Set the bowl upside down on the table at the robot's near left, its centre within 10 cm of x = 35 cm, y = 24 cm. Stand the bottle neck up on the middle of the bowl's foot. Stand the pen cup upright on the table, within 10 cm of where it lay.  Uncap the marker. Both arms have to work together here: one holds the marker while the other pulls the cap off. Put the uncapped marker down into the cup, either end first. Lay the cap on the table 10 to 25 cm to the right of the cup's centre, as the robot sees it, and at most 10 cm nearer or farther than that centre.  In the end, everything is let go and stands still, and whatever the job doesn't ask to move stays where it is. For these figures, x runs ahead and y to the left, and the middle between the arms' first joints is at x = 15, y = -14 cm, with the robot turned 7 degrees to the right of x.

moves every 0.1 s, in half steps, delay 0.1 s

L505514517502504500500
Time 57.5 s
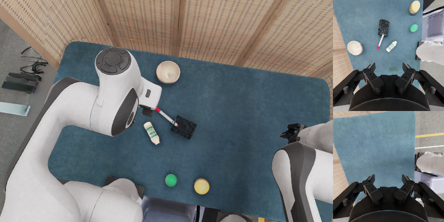C575 R589677267500600500472500404085e556592154 L470678302501600499472499404085e436592189

L512530535502508500500
L517550554504512497489
L523570565502516498489
L526582573502518498490
L521570555498514498500
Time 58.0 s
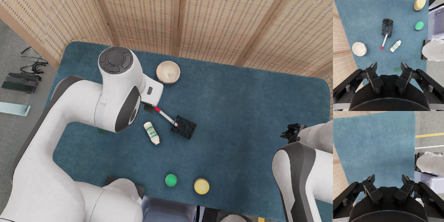C575 R589677267500600500472500404085e556592154 L472681309502600504467505406074e438590194

L522568557498514498492
L523564563500516498492
L524564573502518498493
L520554562500514498500
L523560563500514498492
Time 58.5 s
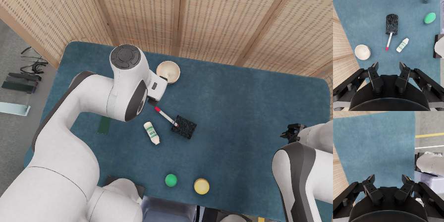C575 R589677267500600500472500404085e556592154 L475692319503600506459507409067e441585209

L526564569500516498492
L529570576502518498492
L525558563500514498500
L525562565499512496493
L527566568501514496493
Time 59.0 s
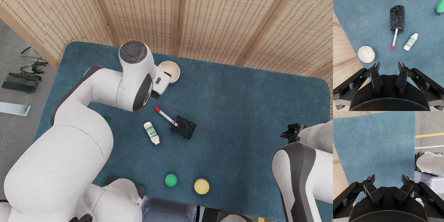C575 R589677267500600500472500404085e556592154 L478702329504600509451509413058e446584224

L529570576503516493493
L525560563501512496500
L525564563499512496492
L525560563499512496492
L524558561501512496493
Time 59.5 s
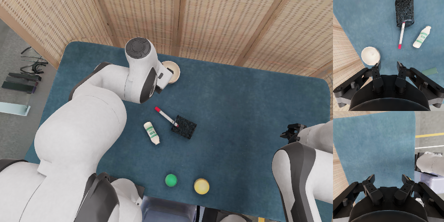C575 R589677267500600500472500404085e556592154 L482711340507599511444512418047e451585239

L522554557501510496500
L518548548502508498500
L517542540502506498500
L516534534500506498500
L515530530
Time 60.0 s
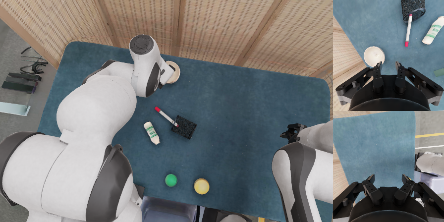C575 R589677267500600500472500404085e556592154 L484718347508599512439514422044e455588249

L514526526499504496500
L514526524
L514526524502504498500
L512528522
L511524518
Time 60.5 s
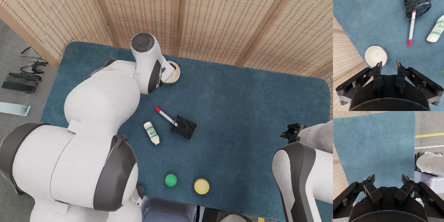C575 R589677267500600500472500404085e556592154 L485720351509599512437515423044e456590253

L510520514
L510516511
L510514509
L509514507
L509514507
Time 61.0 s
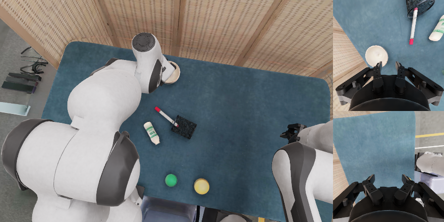C575 R589677267500600500472500404085e556592154 L486721352509599512437515424044e457590255

L509514507
L507510505
L505506503
hold
hold
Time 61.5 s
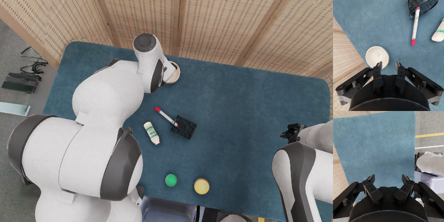C575 R589677267500600500472500404085e556592154 L487723353509599512437515424044e458591257

L498496498
L498496498
L498496498
L498496498
L498496498
L497496496
L497496496
L497496496
L498516502
L501534506
L504562512500500500495
L507590515500500500495
L509588515498500500495
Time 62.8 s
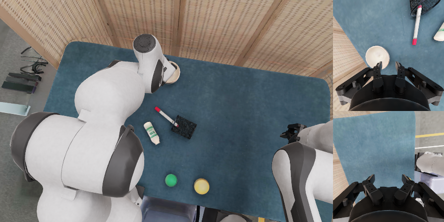C575 R589677267500600500472500404085e556592154 L487726354510599513437516424041e459592259

L512584514
L515572516
L515558518
L513548516
L510538514
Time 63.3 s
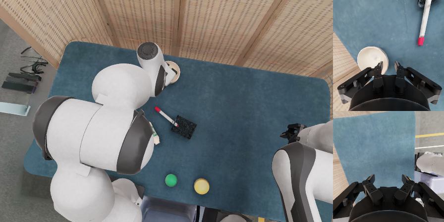C575 R589677267500600500472500404085e556592154 L488738354509599512437515424038e463598267

L508532513
L508528511
L508526511
L508522509
L508518509
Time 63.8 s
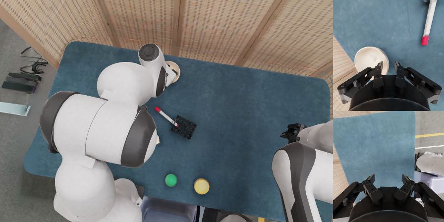C575 R589677267500600500472500404085e556592154 L488742355509599512437515424038e464600270

L505516507
L505514507
L505512507
L505512507
L505510505500500498462
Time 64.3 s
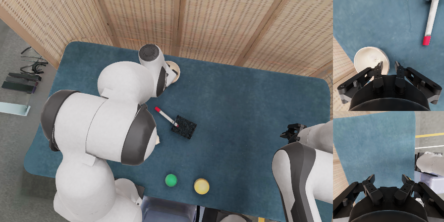C575 R589677267500600500472500404085e556592154 L488743356509599512437515424038e464601271

L503506504500500500462
L502502500500502500463
L500498498500502500479
L500496498500500500492
L499498496500500500492
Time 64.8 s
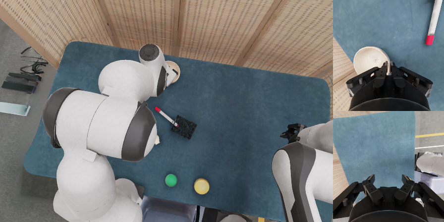C575 R589677267500600500472500404085e556592154 L489744357510599512437515424008e463602272

L499498496500500500492
L499498496
L499498496
L499498496
L499498496
R483502509499500508500 L499476496
R469504519498500514500 L499452496
R443508536496502527500 L494424489499498492492
R425512549494500537500 L491400479496494487492
R429514550492500538500 L485396472495494483492
R426516555490500540500 L477406457492492477492
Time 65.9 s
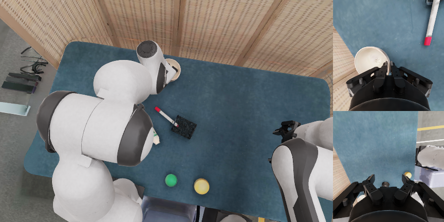C575 R581678271489599501471498404085e558591156 L489738357514598512439518423008e461599269

R424518557489500542500 L471422446491490469492
R430516552490498540500 L473442446491492471492
R428516552490498540495 L472450444491492469492
R424514555491498542495 L475452445489490467492
R429512550490498540500 L482452450491490469492
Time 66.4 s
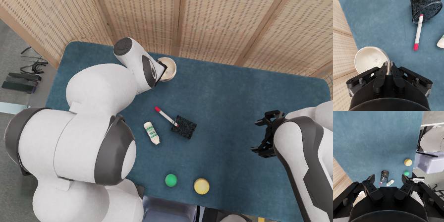C575 R568680279467594499471489405083e564586167 L485728351531595508448525418008e454593261

R428512552490498540500 L480448451491490469492
R424514555491498542500 L479444449491490467492
R429512550492496538500 L484446450491492469492
R428514552490496540500 L482444450493490467492
R424514555491498542500 L479444449492488465492
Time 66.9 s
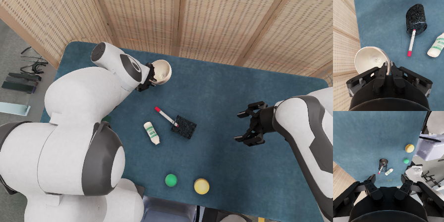C575 R554681287446584497474480405080e568584179 L481723345549587506460529413008e450590255

R432514552492498540500 L480448453493490467492
R428516556492498540500 L477446449492490465492
R425516559493498542500 L477442449492488463492
R432512554494498537500 L482446452493490467492
R430514556494498539495 L480444451492490465492
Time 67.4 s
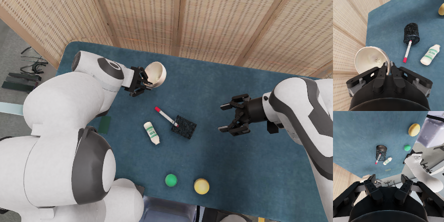C575 R541683296427568495480472406080e569584193 L477718338566575505473531409008e446588251

R427514559495498541495 L482442450492488463492
R432514556494498537500 L484444454493488467492
R431516558494498539500 L482444452492488465492
R425518561495498541500 L482442450492488463492
R430516556496498537500 L484444454494490464492
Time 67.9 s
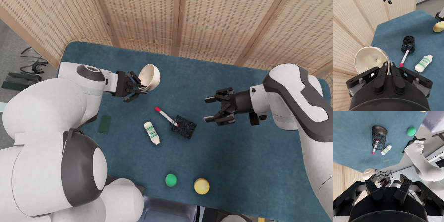C575 R528684304414550494486465407076e569586208 L473712332579561507486529405008e443587248

R427518559496498539500 L482444452494488463492
R423518561497498541500 L482442450494486463492
R430516556496498537500 L484444454492488465492
R427518559496498539500 L482442452492488465492
R423518561497500541500 L482440452492488461492
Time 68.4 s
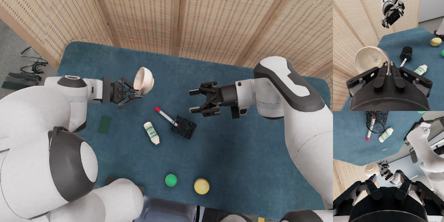C575 R514685312404529493494460408076e568592223 L469706325590543510499526403008e440587246

R428514556496500539500 L485444456494488464492
R424516553498500537495 L485446458494488464492
R419516550498500535495 L485448458492488465492
R413512549498500535500 L485448458492488463492
R435510537498500527500 L489458467493490471492
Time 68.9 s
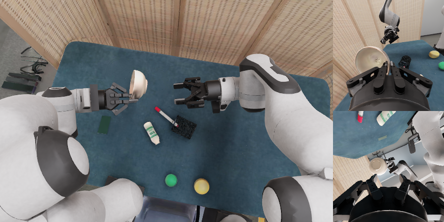C575 R500687320401508494502458409071e566600236 L465699318595525515510521403008e437587245

R434510527499500520500 L489462469493490473492
R437508521500500514500 L489464471493492473492
R436502517502500514500 L491464469493492471492
R438502514502500512500 L489466471493494473492
R448506515502502510500 L490472475492494475492
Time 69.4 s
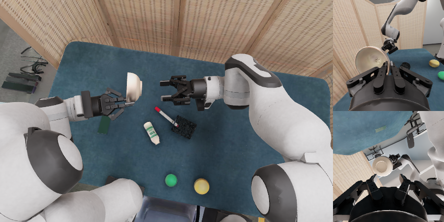C575 R488688323400498493508457410071e564605243 L462694314597513521518516403008e435587244

R458510515501502506500 L492476479492496479492
R466514516 L495480483493498481492
R470512515 L495480485493498483492
R472512515 L495482485493498483492
R472512515 L495482485493498483492
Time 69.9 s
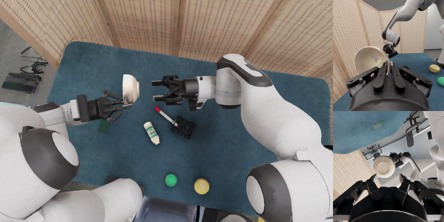C575 R481687322400496492509457410071e562606244 L461692312597506523522513403008e433587244

R472512515 L495482485493498483492
R474512514 L496482487493498485492
R480512513 L498482488496498487492
R484512515 L498484490496500488492
R490512514 L498484490496500488492
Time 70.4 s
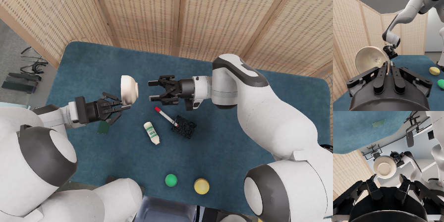C575 R478687322400496492509457410071e561606244 L460692311597503524524511404008e433588245

R490512516 L500484490496500488492
R492512515 L498484490496500488492
R492512515 L499490492495500493492
R492512511 L499494496495500495492
R493510509
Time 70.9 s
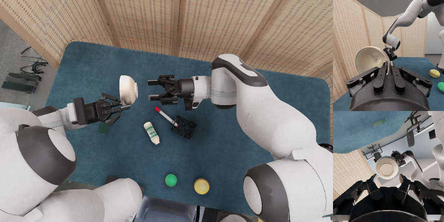C575 R478688323400495493509457410071e561607244 L460690310597499525525510404008e432588245

R495506505
hold
hold
R502496498
R502496498
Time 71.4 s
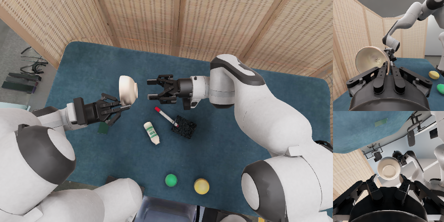C575 R477689325400494493508458410071e560608246 L460690310597498525525508404008e432588245

R502496498
R502496498
R502496498
R502496498
R502496498
R502496498
R502496498
R502496498
R502498498
R501498496
R501500496
R503500495
R487498494
R472496492500502498500
R472496492
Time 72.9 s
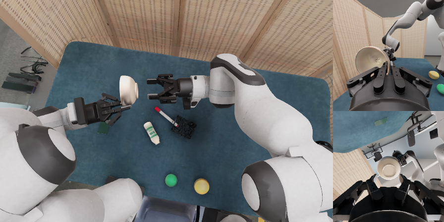C575 R476688325400495493508458410071e560608246 L460690310597498525525508403008e432588245

R468496491
R470496491
R474498492
R479500493
R481500495
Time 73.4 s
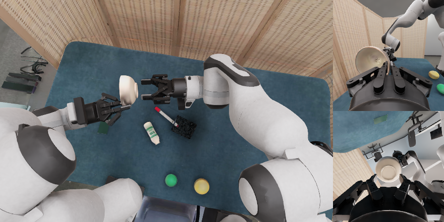C575 R471688324400495493508459409071e558607245 L460689310597498525525508403008e432588245

R483500497
R483500497
R483500497
R483500497
R486500498
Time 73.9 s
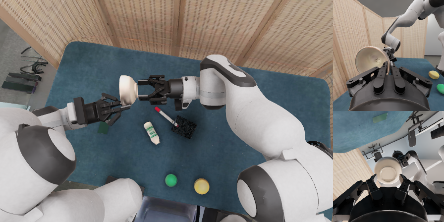C575 R468688323400495494508458409071e557607245 L460690310597498525525508403008e432588245

R490500500
R494500501
R496500501
R496500501
hold
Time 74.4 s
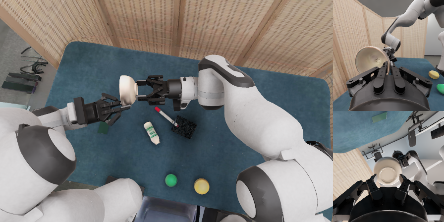C575 R467688323400495494507458410071e557607245 L460690310597499525525508403008e432588245

hold
R498502500500502500460
R500502500500502500460
R500502500500502500460
R499500494500500500460 L504498497
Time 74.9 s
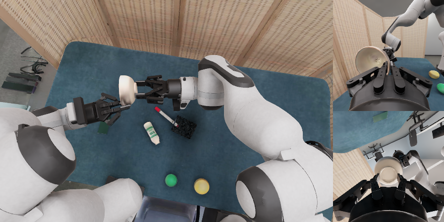C575 R466688324400496495506458410055e557607245 L460690310597499525525508404008e432588245

R499500494500500500460 L504498497
R499500494500500500460 L504498497
R499500494 L504498497
R499500494 L504498497
R497500496 L504498497
R497498496 L504498497
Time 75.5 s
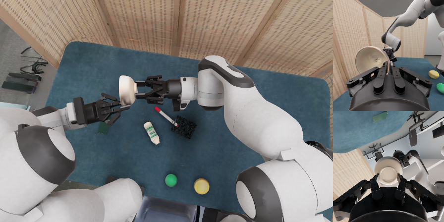C575 R466688323400496496506458410055e557607244 L460690310597499525525508404008e432588245

R497498496 L504498499
R497498496 L504498499
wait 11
L502500500500502500527
L502500500500502500527
L502500500500502500527
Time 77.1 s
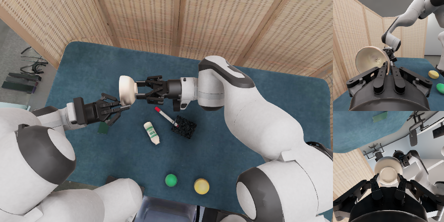C575 R466688323400496496506458410055e557607244 L460690310597499524525508403014e432588245

L498502500500500502516
R510498513 L492504501
R515496516 L490504502
R513496516 L490504502
R510496513 L490504502
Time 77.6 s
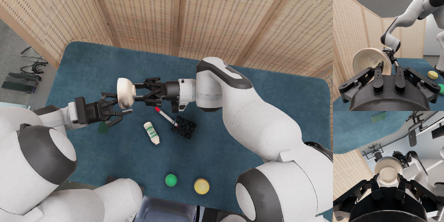C575 R465688322400496495506458410055e556607244 L461689309597498523523508403035e432588245

R506496509 L490504502
R501498506 L492502501
R499498504 L494502501
hold
R518502501 L479500493
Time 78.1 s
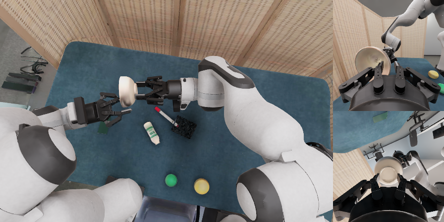C575 R466688323400496496506458409055e557607244 L460690310597499524524508403035e432588245

R539504502500498498490 L460500488
R530516487501494484490 L432496491501506506500
R513528467505488469490 L414492494500514512500
R500524462503488471490 L433490499499514508500
R480528451504488463490 L456486517498522514500
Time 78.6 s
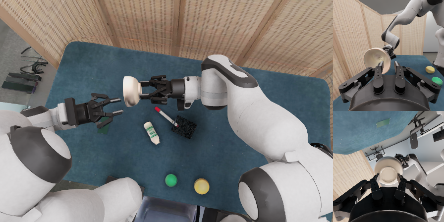C575 R470690324400502495504460409055e557606243 L451690308597504523523511403035e431588244

R468534440507486454490 L481488532495530521500
R462544431507484444490 L493486542495536529500
R460546428509484442490 L500484549496540535500
R462544427509484442490 L503486552496542539500
R466546429511484441490 L503484552495542541500
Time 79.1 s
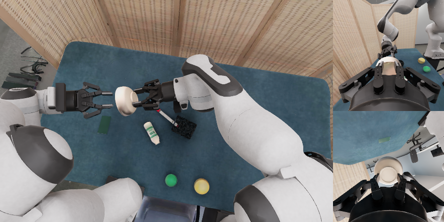C575 R463696317405529489500464407055e553602237 L444687314598520508505513401035e432588245

R470548430511486441490 L500484551495540541500
R470550428511484441490 L499482553497538541500
R472550430511486441490 L498484551497538541500
R473548434511486441490 L498486551497538541500
R473546437511486441490 L496488551496538539500
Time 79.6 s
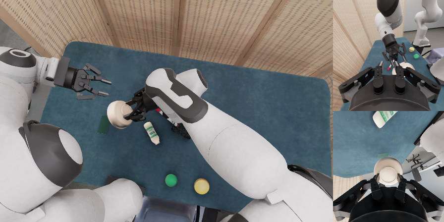C575 R455705306423561484497471404055e546598230 L442682323588545486479510403035e435588247

R474546441511488443490 L497492553494538539500
R475546445513488443490 L498498549493532534500
R473544450513488443490 L501506542492526526500
R474546454515488445490 L505514530492518515500
R469546459515488445490 L505520517493512507500
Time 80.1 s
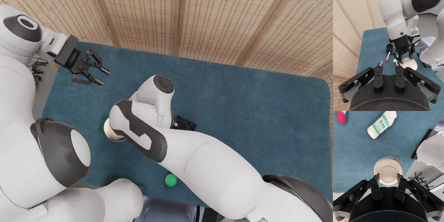C575 R449713294451585482496478403055e539598225 L440678331571564472460504408035e437588249

R466548465515486445490 L508522509492508501500
R460552468513486445490 L509520505492506499500
R463564474512488449490 L509518505492506499500
R466576481511488454490 L509516505494506499500
R479590495509492466490 L511512504494506499500
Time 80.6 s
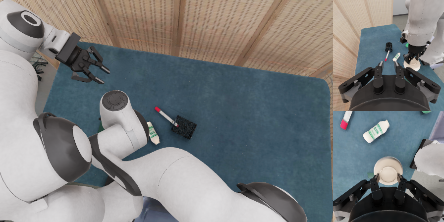C575 R442719284482597487498486401055e530601221 L439679332570565470458502409035e437589252

R489598508505494479490 L511508502496506499500
R499588518504496487490 L506502501
R504572524505498491490
R502552524505498493490 L497494496
R499538518505496495490 L497494496
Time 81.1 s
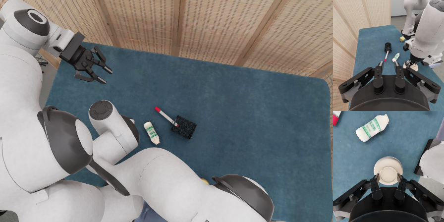C575 R441733282492599487498487401055e521608224 L441681333569564466456500410035e436590255

R497528517505496495490 L497496496
R496524515506496497490 L499498496
R496520515506496497490 L499498496
R496518515506496497490 L499498496
R496516515506496497490 L499498496
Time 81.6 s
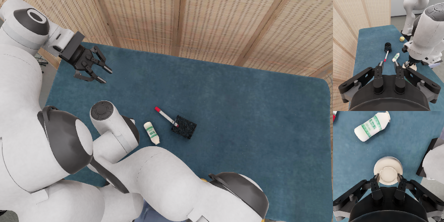C575 R441736282492599487497487401055e520609225 L441681333569564466455500410035e436590255

R496516513506496497490 L499498496
R496516513506496497490 L499498496
R498516512506496497490 L499498496
R498514511506496497515 L501498496
R497510509504498497515 L503498495
R499504504502500498515 L503498495
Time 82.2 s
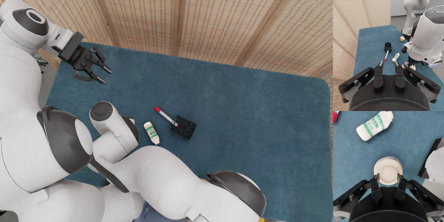C575 R440737284493599489499489401058e519610225 L440681333569564466456500410035e436590255

R500504500500500498509 L503498495
R502504498 L503498495
R504502497
R502500498
hold
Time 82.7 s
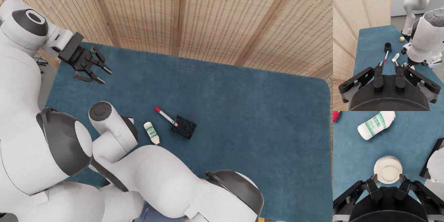C575 R440738285494599489500489401070e519611226 L440680332569564466456500410035e436590254

hold
R502498498 L501502504
R502498498 L501502504
R504476497 L501502504
R502456498 L501502504
R518436513502508498500 L501502504
R539422526502516498500 L501502504
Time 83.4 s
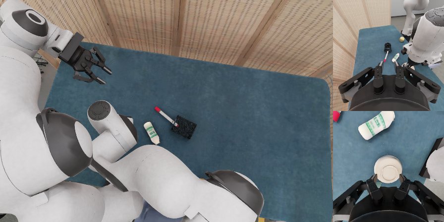C575 R440737285494599489499489401070e519611226 L441680332569564466456500410035e436590254

R549422528502518498500 L501502504
R565444538502524498494 L501502504
R576468542504528497494 L501502504
R586490545503532495495 L501502504
R571500527502522498500 L501502504
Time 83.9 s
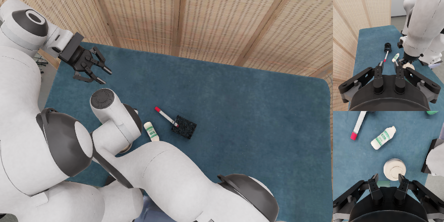C575 R447727294495600493485492402064e523607225 L441680332569564466456500410035e436590254

R572502529502524498500
R572498533502526500500
R578498544504530499500
R562496532504522501500
R564496534504524501492
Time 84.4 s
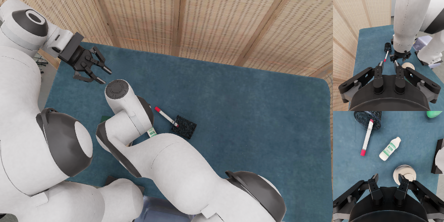C575 R459729303498600494468494405064e525607227 L440680332569564466456500410035e436590254

R567498538504528501492
R576498544506532501493
R562498532504524501500
R562500532504522501500
R556502529504522501500
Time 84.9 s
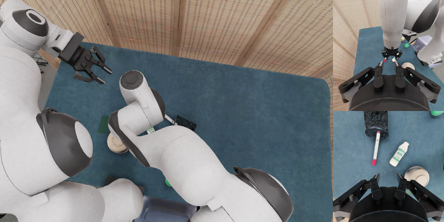C575 R470729312499600496453496412056e527607229 L441680332569564466456500410035e436590254

R554502530504522501500
R549504528504520501500
R545506525504518501500
R538506520504514501494
R531508515504512501494
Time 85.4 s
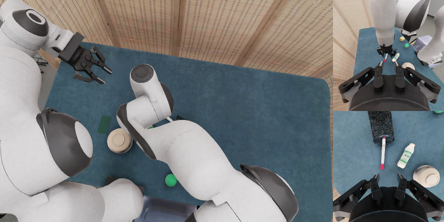C575 R477729318500600498443498418056e529607230 L441680332569564466456500410035e436590254

R524510512504510501495
R522510511502508502500
R522510511502508502500
R522508513502508502500
R523506515503508504500
